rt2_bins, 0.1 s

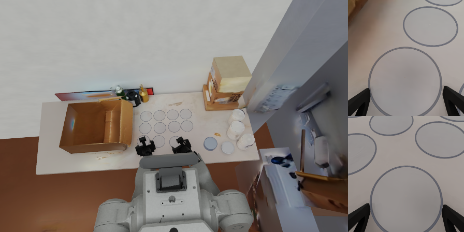R 443 -55 13, 68 42 -60, 50 -87 -4, 88. L 465 188 13, 76 24 -61, 29 -96 -1, 87. Camera 10 -8 1302, 46 -2 -89, -7 -100 -1

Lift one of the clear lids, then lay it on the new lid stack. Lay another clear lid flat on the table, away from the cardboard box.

0 130 129 128 128 128 128 4 130 129 128 128 128 128 4
